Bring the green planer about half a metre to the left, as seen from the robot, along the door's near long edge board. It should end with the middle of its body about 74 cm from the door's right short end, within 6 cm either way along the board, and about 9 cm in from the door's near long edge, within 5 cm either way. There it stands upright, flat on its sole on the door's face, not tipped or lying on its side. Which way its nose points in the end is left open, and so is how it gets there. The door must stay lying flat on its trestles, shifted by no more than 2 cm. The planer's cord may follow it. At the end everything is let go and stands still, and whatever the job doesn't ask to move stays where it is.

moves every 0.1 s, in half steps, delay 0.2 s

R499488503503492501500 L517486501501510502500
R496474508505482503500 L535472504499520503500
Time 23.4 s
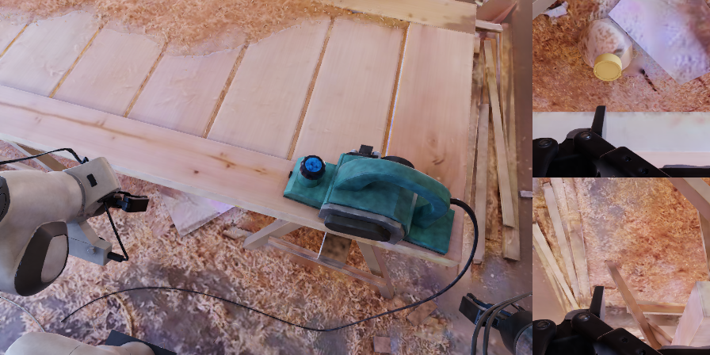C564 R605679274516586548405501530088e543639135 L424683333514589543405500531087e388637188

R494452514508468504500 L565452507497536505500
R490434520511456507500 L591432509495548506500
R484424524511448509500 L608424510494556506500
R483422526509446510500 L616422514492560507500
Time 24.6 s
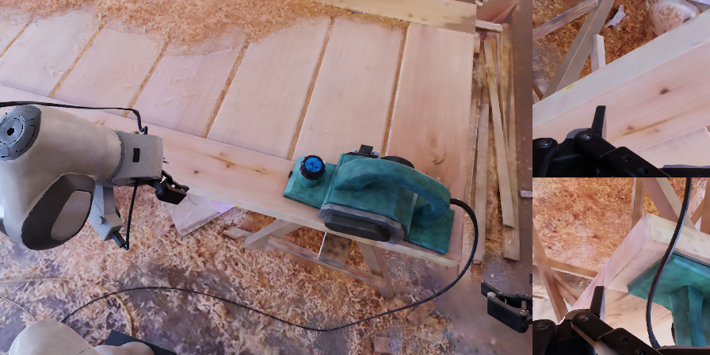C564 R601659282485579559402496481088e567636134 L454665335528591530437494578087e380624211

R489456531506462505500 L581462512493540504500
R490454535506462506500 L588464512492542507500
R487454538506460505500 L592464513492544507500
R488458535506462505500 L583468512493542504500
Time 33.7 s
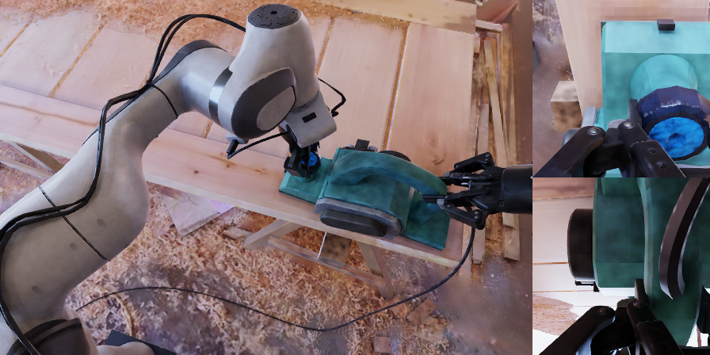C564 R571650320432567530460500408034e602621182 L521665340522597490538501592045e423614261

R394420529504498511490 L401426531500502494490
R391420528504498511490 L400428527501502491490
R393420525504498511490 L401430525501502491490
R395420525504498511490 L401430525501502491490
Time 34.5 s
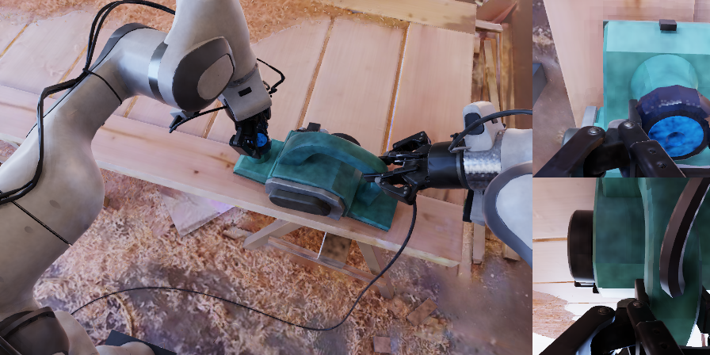C564 R546650330434569530459501409034e594616191 L496665351520597489538502592045e416612260

R426416517504498513490 L431428515504504492490
R420414519504498511490 L426428517504502492490
R417410522504498511490 L422428518503502491490
R405408526504498511490 L413428523503502491490
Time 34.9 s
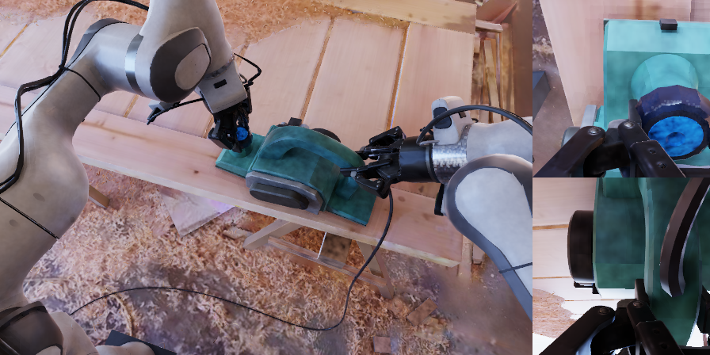C564 R535651333434568531459501409034e590615194 L486665355520597488539503592045e414612259

R424408520504498511490 L432428517503502491490
R419408523504498511490 L426428519503504491490
R415406524504498511490 L422428520504504492490
R406406529504498511490 L414428525504504492490
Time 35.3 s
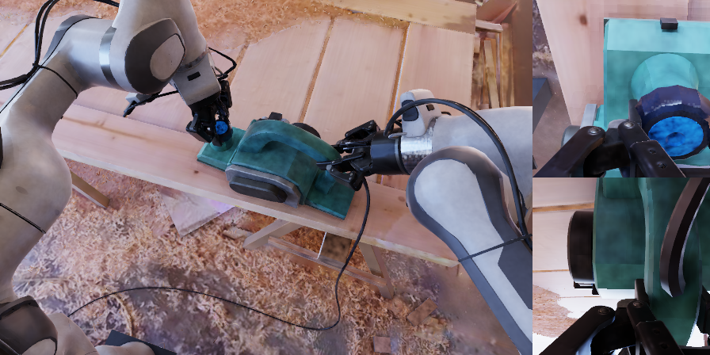C564 R525651337434568531459501409034e585613199 L475665359521597488539503592045e412612259

R425406521504498511490 L432428517504504492490
R420404525504498511490 L427426521504504492490
R416402526504498511490 L424426524504504492490
R407402531504498513490 L415424529505504494490
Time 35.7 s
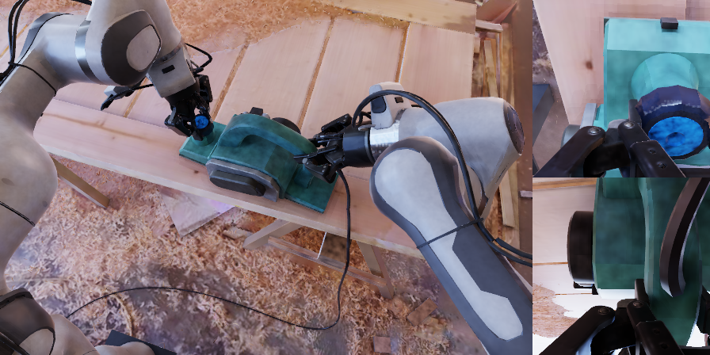C564 R514651341434569531459501409034e578612203 L465665363521597488539503592045e410612259

R424400524504500513490 L432424523505504494490
R419400528504500513490 L429424527506504494490
R417398530504500511490 L425424530506506494490
R408398533504500513490 L416424533505506494490
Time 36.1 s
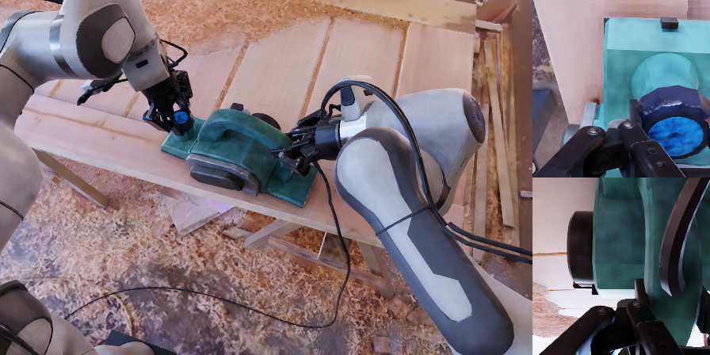C564 R502652345434569530459501409034e570612208 L453666366522597488539503592045e409612260

R427398527504500513490 L435422527505506496490
R421398529504500511490 L431424528505506496490
R417396528504500511490 L427424529505506496490
R407396531504500511490 L417424530505506496490
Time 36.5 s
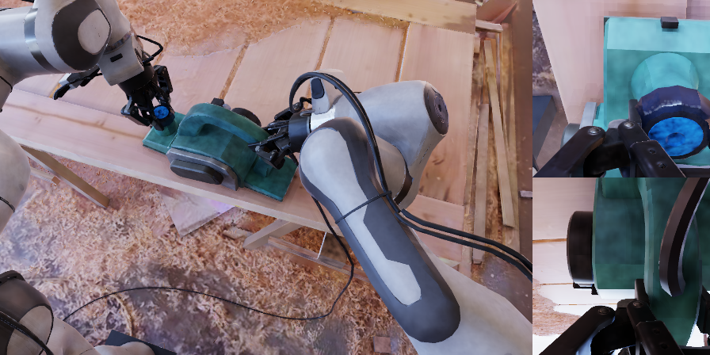C564 R493652348433568530459501409034e562613212 L443666370522597488538503592045e408612261

R426396523504500511490 L436424522505506494490
R419396523504500511490 L429426522505506494490
R415394524502500512490 L426426523503506495490
R408392527502500512490 L418426526503506495490
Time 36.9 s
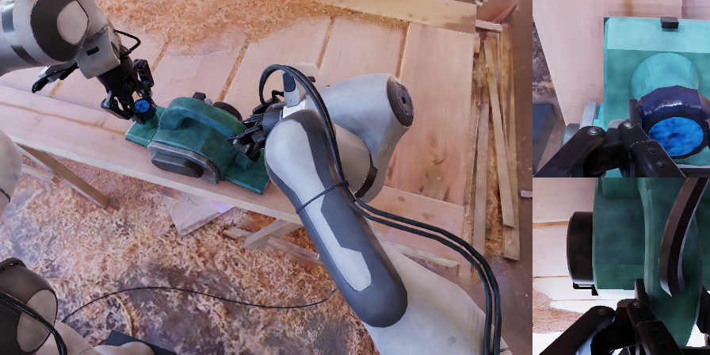C564 R482652352433568531459501409034e553615216 L432665374522597489538502592045e408613264

R427392523501500510490 L437426520503506495490
R422392525503500510490 L434428523505506494490
R418392526503500510490 L430428524505506494490
R408392529504500511490 L420428525503506495490
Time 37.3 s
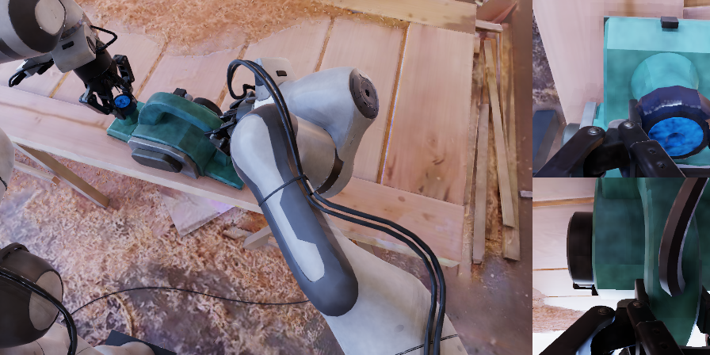C564 R470652355433568531459501409034e544618221 L420665377522597489539502592045e408614268

R427394521502500512490 L437428520503506495490
R421398523504500511490 L433432521503506495490
R420400525503500510490 L429436522503506495490
R427408523503500510490 L439444519503506495490
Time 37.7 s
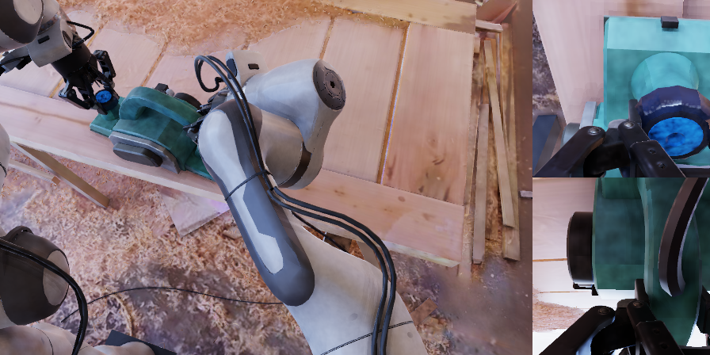C564 R459652359433568531459501409034e537622225 L409665381522597488538502592045e408615272

R435416518504500511490 L445452517505506496490
R456424512504500511490 L465458509505506496490
R475426506504500511490 L484460503505506496490
R484432503503500510490 L494458500506508498490
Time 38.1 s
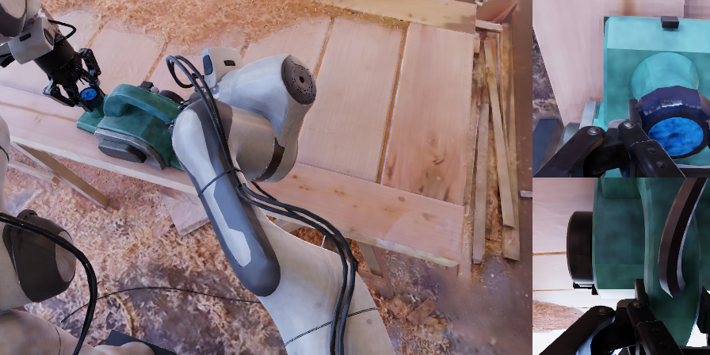C564 R451654362433568531459501409034e532626229 L401667383523597488538502592045e408617276

R485438500503500510490 L496464499506508498490
R485442500503500510490 L496468499506508498490
R485446500503500510490 L496470499506508498490
R485450500503500510490 L496474499506508498490
R485454500503500510490 L496476499506508498490
R485460500503500510490 L494480500506508498490
R485464500503500510490 L494482500506508498490
R485468500503500510490 L494484500506508498490
R485472500503500510490 L494488500506508498490
R485478500503500510490 L494490500506508498490
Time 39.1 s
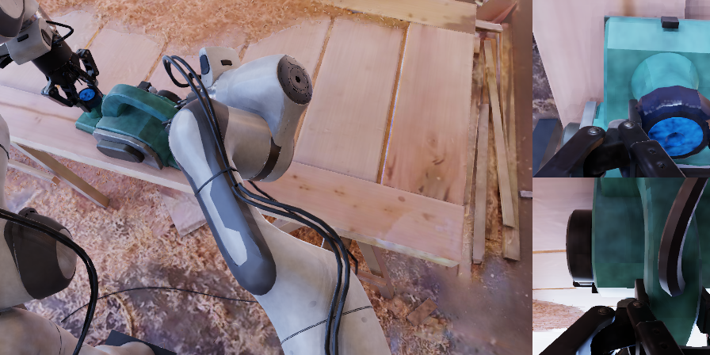C564 R450654362433568531459501409034e532627230 L401668384523596488538502592045e408617277

R485482500502500508490 L494494500506508498490
R485486500502500508490 L494496500506508498490
R485490500502500506490 L494500500504508499490
R485496500502498506490 L494502500504508499490
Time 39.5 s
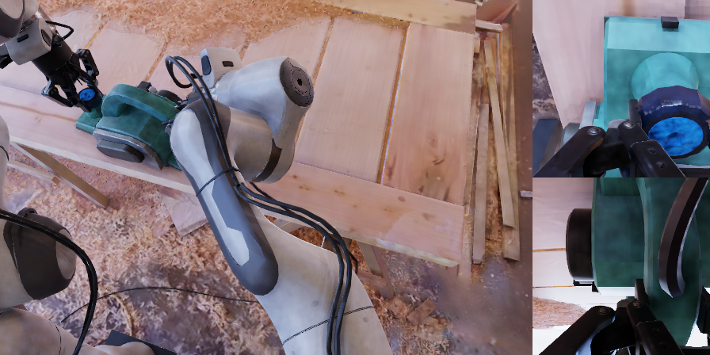C564 R450654362432567531459500409034e532627229 L401668384524596488538502592045e408617277

R485502500 L494506500504508499490
R485500500 L494506500504508499490
R485500500 L494506500504508499490
R485502500 L494506500502508499490
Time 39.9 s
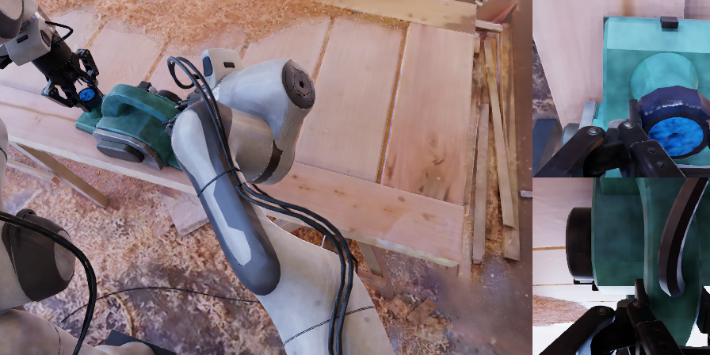C564 R450653362431566531458500409034e532626229 L401668384524596489538501592045e408617276

R485502500 L494506500502508499490
R485502500 L494506500502508499490
R485502500 L494506500502508499490
R485502500 L494506500502508499490
R485502500 L494506500502508499490
R485502500 L494506500502508499490
R485502500 L494506500502508499490
R485502500 L494506500502508499490
R485502500 L494506500502508499490
R485502500 L494506500502508499490
R485502500501498502540 L494506500502508499530
R485502500501498502540 L494506500502508499530
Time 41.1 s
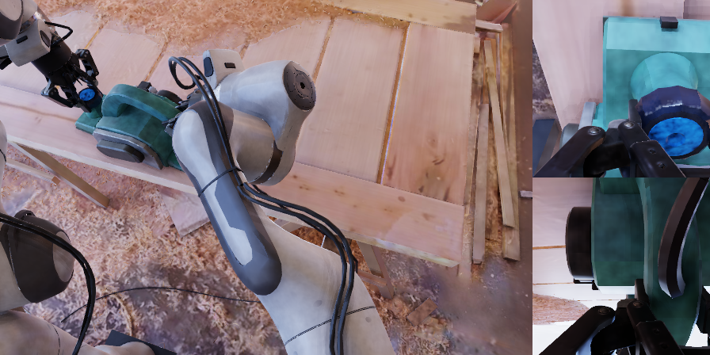C564 R450653362431565532458500409034e532626229 L401668384524596489538501593045e408617276

R485502500501498502540 L494506500502508499530
R489498499500498500533 L497500490500508500521
R496492499502496499524 L499490490498508501512
R502486499502498499515 L501486491
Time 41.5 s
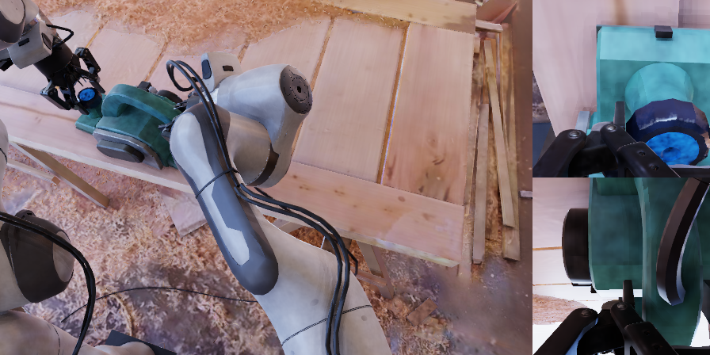C564 R448655362431565532458499409055e532626229 L400670385524597491538500592068e408617276

R503484501502498499505 L501486491
R502488499 L503486491
R501494497 L502488493
R501500496 L503490495
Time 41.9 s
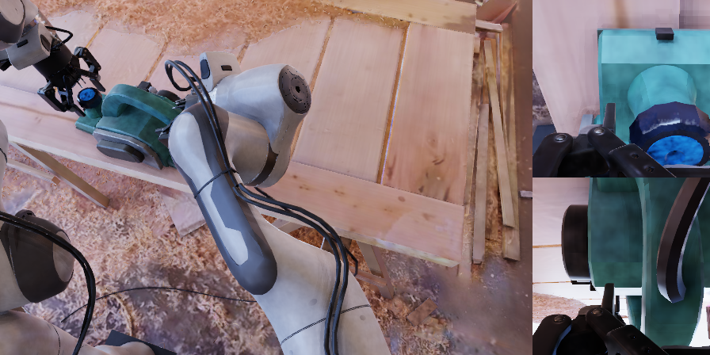C564 R448654362430564532458500409075e532627229 L400670385524597490541499591075e408617276

R501502496 L501496497
R501504496
R501502497
hold
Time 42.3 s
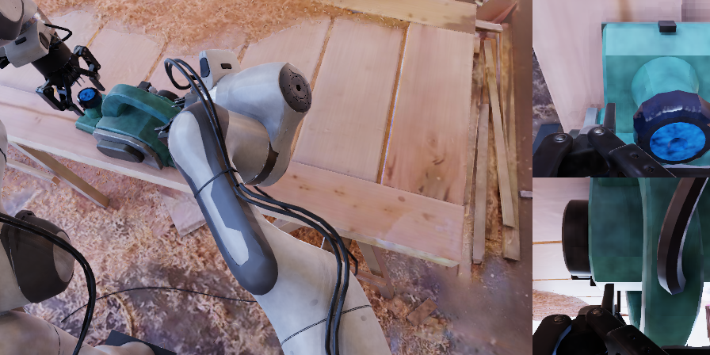C564 R448653362430564532458500409075e532627229 L400668384523597489542500591075e408617276

R515490495500500500512 L495484504500498500512
R528478489500500500512 L491468505500498500512
R546462479500500500511 L484442509500498500509
R561446468 L479424515
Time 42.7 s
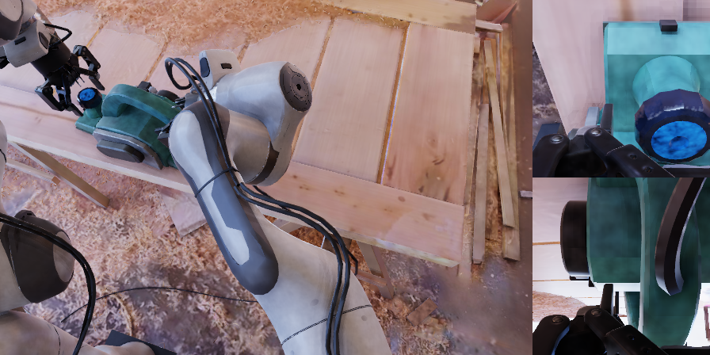C564 R448653362430564532459500409086e533626229 L400667383523597489542500591088e408617276

R567442460 L477420522
R570444455 L479422527
R551466461 L484452528
R532488467494500502500 L490478528
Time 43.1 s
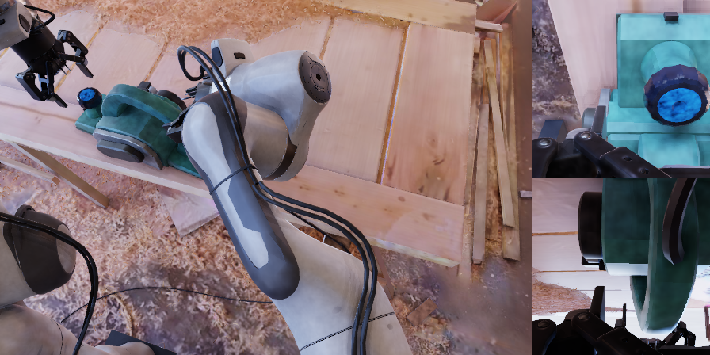C564 R455645361430564533459502409087e536624227 L397656382523597489541500591087e407618278

R515504474494502500500 L496498526
R505514482 L498504521
R501514483 L497504518
R501510483 L497502516
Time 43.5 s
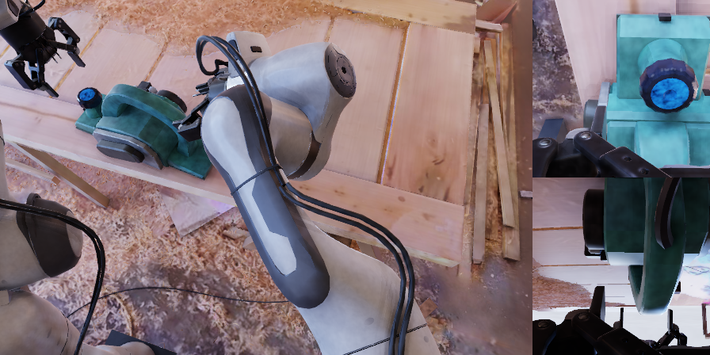C564 R460641359430564532460502409087e540621225 L396651384522597489540501592087e407620283

R500504485 L495502512
R501498489 L496502508
R503496495
R503496501
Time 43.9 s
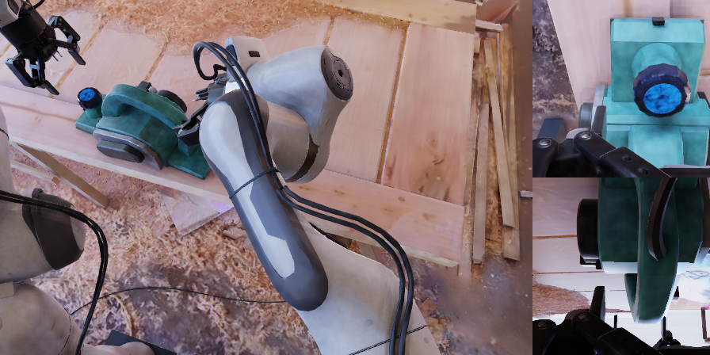C564 R460643357431565531460500409087e540620224 L396652385523597489541501591087e407621286

R501498504 L506498498
R500500506 L506498498
R497502505 L504500499
R497500505
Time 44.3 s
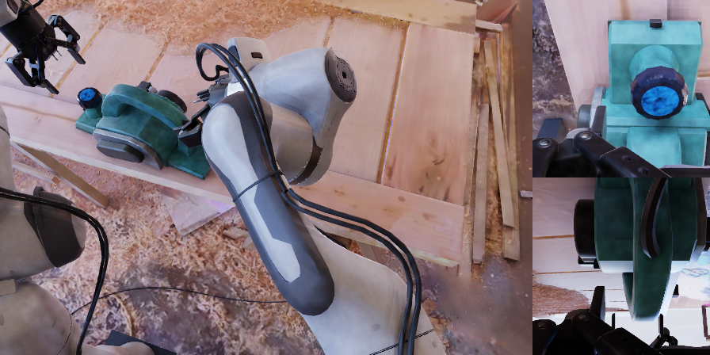C564 R461642356430565531459499409087e541620223 L396652386523597489541500591087e407622286

hold
hold
hold
hold
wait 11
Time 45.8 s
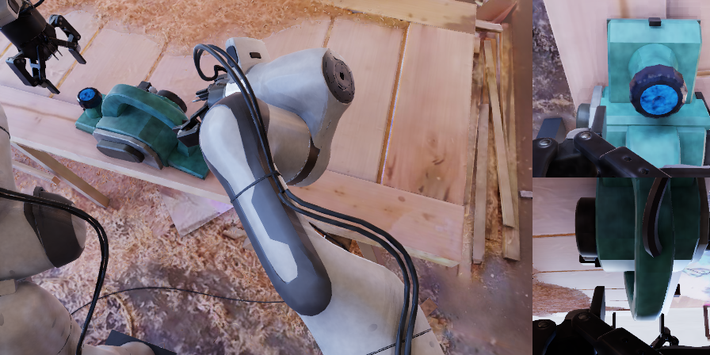C564 R460642356430564532459500409087e541620223 L396652386523597489541500591087e407622286

done
